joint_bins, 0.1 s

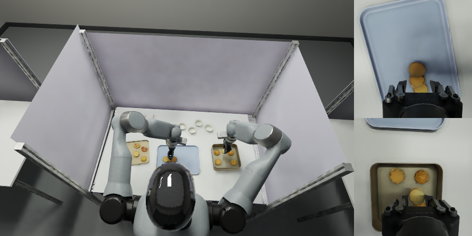R joints -133 -61 49 84 52 -9 -39, 492 -322 81, 1 1 -100, 100 8 1, 36. L joints 142 85 -64 -85 -72 31 35, 435 44 60, -7 3 -100, -98 18 7, 54. Camera -142 -19 1387, 56 3 -83, 6 -100 1

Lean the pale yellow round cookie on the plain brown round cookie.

128 128 130 129 130 128 128 82 127 121 132 125 133 119 128 137
